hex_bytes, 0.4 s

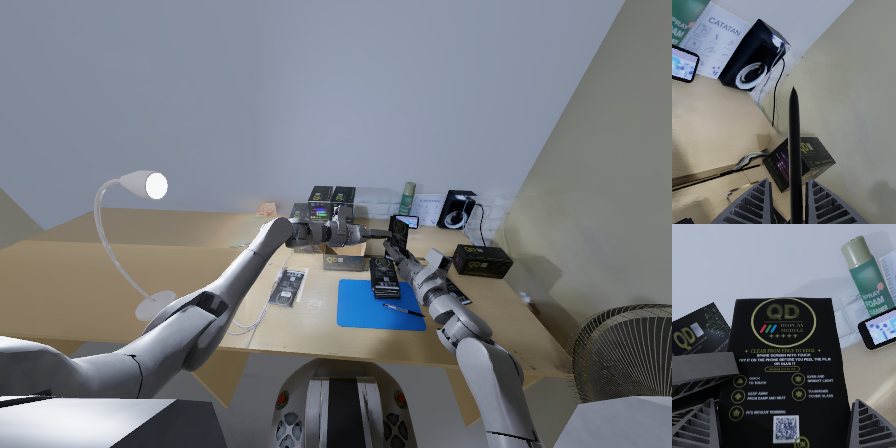R 226 452 539, -13 15 98, 87 49 4, 92. L 187 415 571, 91 27 33, 42 -68 -60, 23. Base. Camera 644, 0 54 84, 100 0 0

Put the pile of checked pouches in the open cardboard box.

7FA8008008008008004927E880B8967F98097F6F32800800800
